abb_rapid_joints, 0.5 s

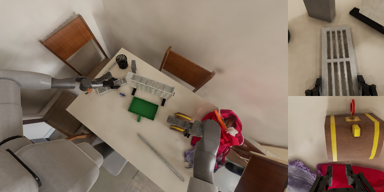R joints 112 49 -130 -73 18 3 72, 488 -382 162, 3 -7 -100, 97 24 1, 24. L joints -82 59 126 -96 -87 -2 9, 507 225 16, 67 -38 -64, -50 -87 0, 62. Camera 353 -161 871, 22 16 -96, 58 -81 0
T_ROB_R: MoveAbsJ [112.4,48.8,-130.3,-72.8,17.5,2.8,72.3], vmax, fine, tool0;
T_ROB_R: g_MoveTo 23.8;
T_ROB_L: MoveAbsJ [-81.8,59.2,125.5,-96.0,-87.4,-2.3,9.0], vmax, fine, tool0;
T_ROB_L: g_MoveTo 62.0;

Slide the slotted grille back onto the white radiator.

T_ROB_R: g_MoveTo 23.5;
T_ROB_L: MoveAbsJ [-94.8,70.1,125.1,-98.7,-79.4,8.5,-8.4], vmax, fine, tool0;
T_ROB_L: g_MoveTo 20.3;
